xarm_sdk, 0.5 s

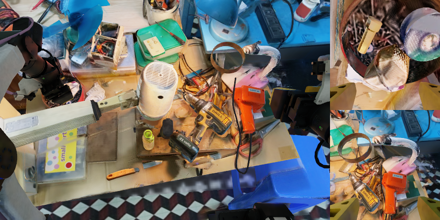R 251 -291 331, 81 0 -58, -1 -100 0, 60. L 429 264 89, 13 -17 -98, 92 40 5, 66. Camera 53 4 734, 40 -7 -92, -7 -100 4
right.set_servo_cartesian([251.4, -291.0, 330.5, -179.6, -54.5, -0.7])
right.set_gripper_position(536)
left.set_servo_cartesian([428.6, 263.6, 88.9, 177.0, 11.7, 112.7])
left.set_gripper_position(593)

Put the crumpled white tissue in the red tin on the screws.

right.set_servo_cartesian([251.5, -290.9, 330.6, -179.6, -54.5, -0.7])
right.set_gripper_position(544)
left.set_servo_cartesian([417.1, 236.0, 181.7, 163.3, 11.5, 92.4])
left.set_gripper_position(596)
